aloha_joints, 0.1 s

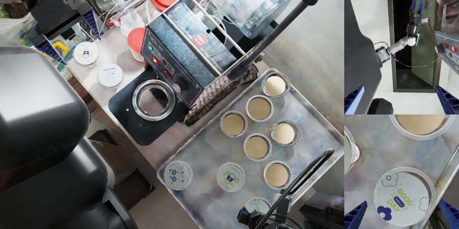R joints 18 -98 1 -96 -105 51 -124, 287 -505 105, 23 13 -97, 49 -87 0, 103. L joints 11 50 23 -120 144 88 -16, 193 159 349, -5 -100 -9, 100 -5 -1, 103. Camera 191 -191 951, 11 13 -99, 76 -65 0
[0.194, 0.871, 0.409, -2.087, 2.508, 1.534, -0.273, 1.00, 0.313, -1.714, 0.016, -1.681, -1.827, 0.889, -2.170, 1.00]

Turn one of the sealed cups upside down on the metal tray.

[0.194, 0.871, 0.409, -2.087, 2.508, 1.534, -0.273, 1.00, 0.291, -1.703, 0.037, -1.673, -1.813, 0.890, -2.169, 1.00]
